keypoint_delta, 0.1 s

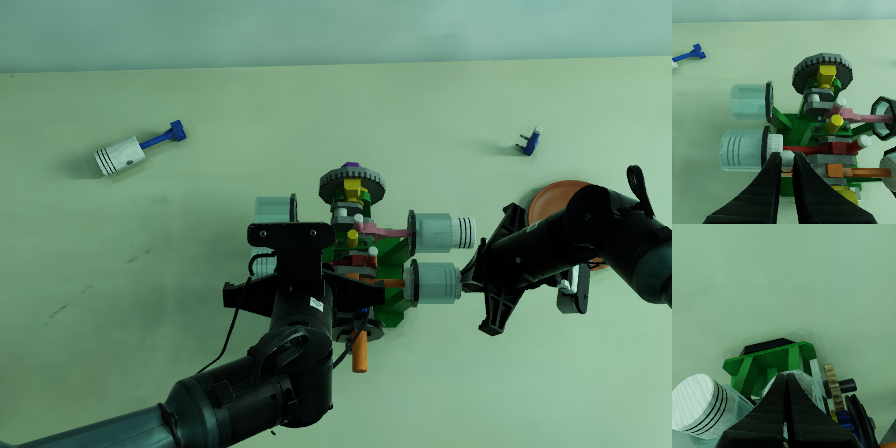R 156 734 278, -44 90 7, -30 -8 -95, 0. L -40 657 269, -1 70 71, 100 1 1, 10. Camera 855, -1 90 44, 100 1 0

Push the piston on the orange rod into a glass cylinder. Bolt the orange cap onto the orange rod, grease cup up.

R493500500501500504500500504 L500500500490500500510500500
